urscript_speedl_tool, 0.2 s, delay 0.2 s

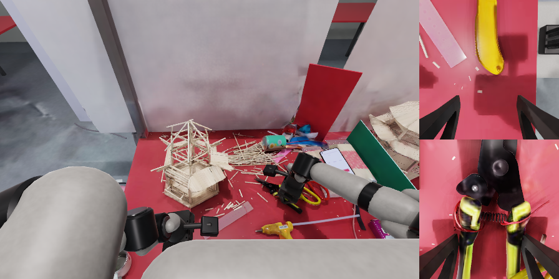R 291 704 391, -2 100 1, 54 0 84, 62. L -55 619 198, 31 95 1, 0 1 -100, 57. Base. Camera 720, 0 72 70, 100 0 0

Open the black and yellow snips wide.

speedl(in_tool([-0.001, 0.018, 0.003, -0.02, 0.01, -0.13]), a=5) # right
rq_move(116) # right
speedl(in_tool([0.000, 0.000, 0.000, 0.00, 0.00, 0.00]), a=5) # left
rq_move(92) # left
set_base([0.000, 0.000, 0.00])
